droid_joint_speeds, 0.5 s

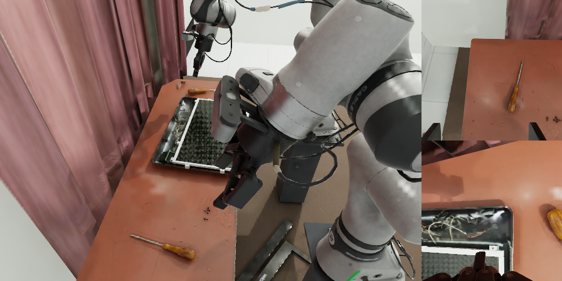R joints 24 7 -52 -138 45 139 -53, 480 -485 166, 27 28 -92, -13 -94 -32, 0. L joints 9 -64 4 -163 -1 128 12, 351 368 413, 49 2 -87, 0 -100 -3, 89. Camera 349 691 811, 4 -74 -67, -100 -5 0

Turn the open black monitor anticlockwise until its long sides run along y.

[-0.40, 0.50, 0.29, 0.36, 0.26, -0.25, -0.10, 1.00, 0.00, 0.00, 0.00, 0.00, 0.00, 0.00, 0.00, 0.00]
